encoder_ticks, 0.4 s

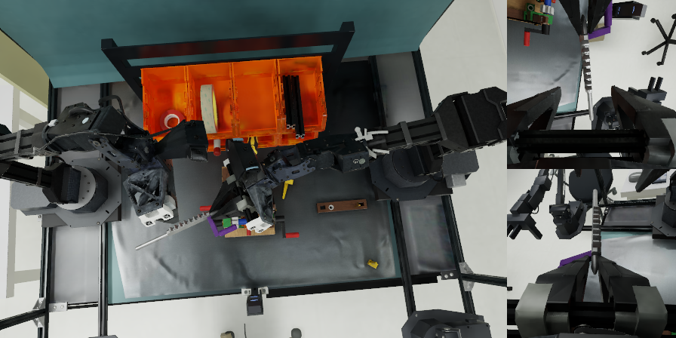R joints 7 0 4 40 24 -23, -124 60 363, -37 85 -38, 91 26 -31, 7. L joints -4 -7 -19 -25 98 -26, -111 133 417, -44 -23 -87, -86 -17 48, 54. Camera -198 -10 1043, 22 -1 -98, -8 -100 0
2128,2045,2094,2500,2326,1781,7,2000,1969,1837,1764,3164,1757,54

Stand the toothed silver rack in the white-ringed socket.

2131,2028,2051,2432,2435,1518,0,2004,1976,1838,1763,3164,1756,55
